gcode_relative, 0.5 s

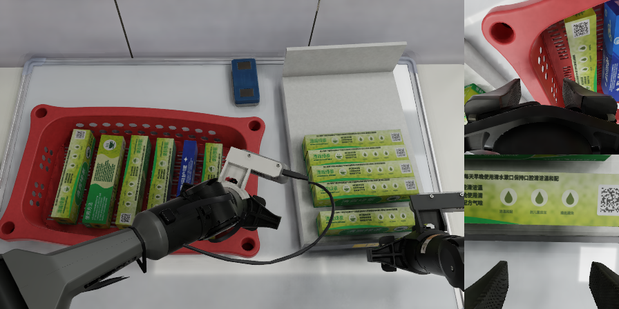R 190 -297 88, 28 1 -96, 3 -100 0, 65. L 273 -17 112, 35 -18 -92, 40 92 -3, 50. Camera 7 0 868, 43 -1 -90, -3 -100 0

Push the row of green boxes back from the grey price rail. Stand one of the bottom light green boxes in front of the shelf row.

T1 G91 G1 X3.8 Y19.9 Z-2.5 A0.2 B-1.0 C0.2 S65.1
T2 G91 G1 X3.8 Y28.0 Z-9.9 A0.8 B0.6 C8.7 S49.7
